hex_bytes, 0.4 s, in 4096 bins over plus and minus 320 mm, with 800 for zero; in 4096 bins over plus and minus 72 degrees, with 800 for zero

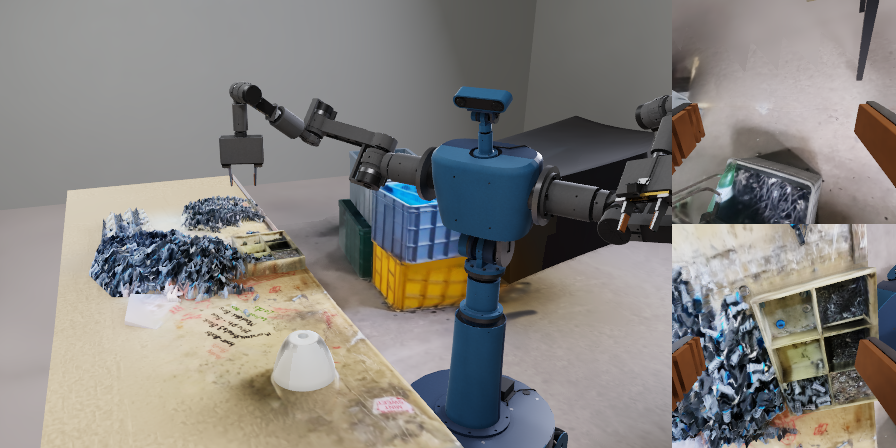R -301 587 2010, 0 100 0, 100 0 9, 68. L 619 454 1234, -41 74 -53, -44 35 83, 68. Base. Camera 815, 0 34 94, 100 0 0

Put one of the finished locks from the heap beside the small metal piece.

80080080080080080000080080080080080080000087D7EA83D
